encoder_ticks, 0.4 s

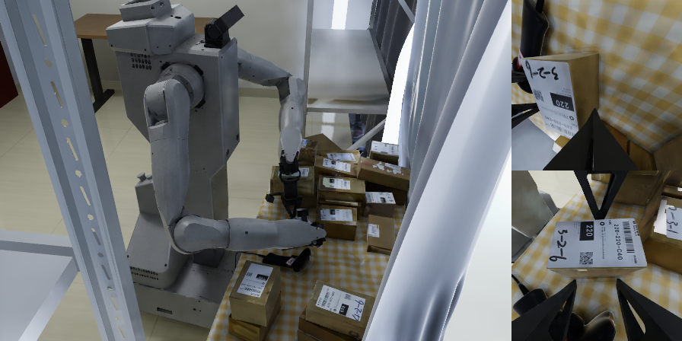R joints -22 -40 47 86 2 7 78, 442 -115 76, -34 61 -71, 88 48 -1, 58. L joints 52 41 -99 -111 -36 17 49, 388 -4 83, 18 -31 -93, -45 82 -36, 0. Torso joints -446. Base. Camera 616 -1335 1225, -23 79 -56, 96 28 0
1800,1592,2581,3022,2068,2132,2939,58,2642,2520,923,790,1640,2241,2604,0,-446,0,0,2048

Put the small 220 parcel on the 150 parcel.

1811,1609,2578,3028,2053,2135,2941,59,2598,2504,974,803,1604,2227,2610,0,-446,0,0,2048
